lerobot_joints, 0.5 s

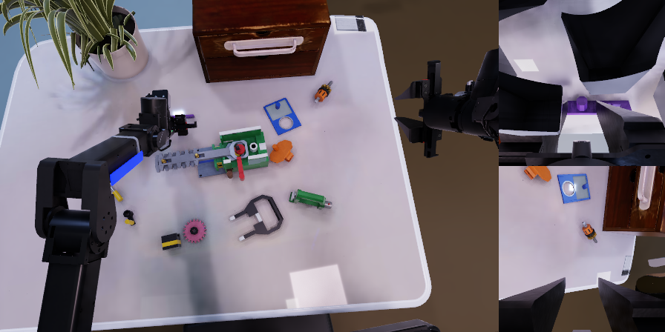R joints -24 100 70 -22 -23 70, 436 -378 260, 57 15 -81, 81 2 58, 39. L joints -14 164 120 0 -3 -7, 620 148 16, 63 -6 -77, 10 99 0, 38. Camera 206 -40 759, 30 -3 -95, -16 -99 -2
{"right_j1.pos": -23.7, "right_j2.pos": 100.0, "right_j3.pos": 70.0, "right_j4.pos": -22.4, "right_j5.pos": -23.2, "right_j6.pos": 70.2, "right_grip.pos": 43, "left_j1.pos": -13.6, "left_j2.pos": 164.1, "left_j3.pos": 120.0, "left_j4.pos": 0.3, "left_j5.pos": -2.9, "left_j6.pos": -6.6, "left_grip.pos": 42}

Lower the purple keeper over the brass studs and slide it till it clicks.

{"right_j1.pos": -23.7, "right_j2.pos": 100.0, "right_j3.pos": 70.0, "right_j4.pos": -22.4, "right_j5.pos": -23.2, "right_j6.pos": 70.2, "right_grip.pos": 42, "left_j1.pos": -13.6, "left_j2.pos": 164.2, "left_j3.pos": 120.2, "left_j4.pos": 0.2, "left_j5.pos": -2.9, "left_j6.pos": -6.6, "left_grip.pos": 3}
